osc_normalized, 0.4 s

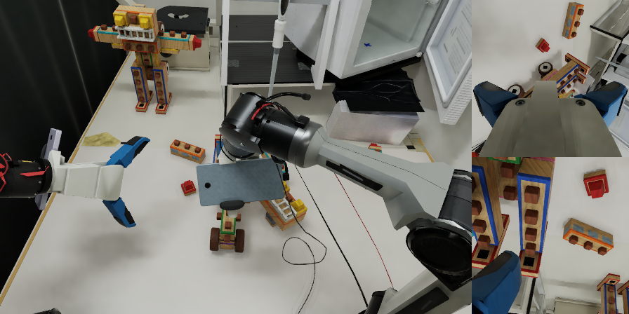R 341 -56 172, 51 -2 -86, -7 100 -7, 47. L 278 139 154, 47 -61 -64, 71 -16 68, 47. Camera -136 -16 705, 66 -5 -75, -3 -100 5

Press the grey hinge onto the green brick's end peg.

[-0.075, -0.261, -0.048, -0.081, 0.151, 0.195, 0.33, -0.001, -0.001, 0.004, -0.003, 0.006, -0.010, 0.34]
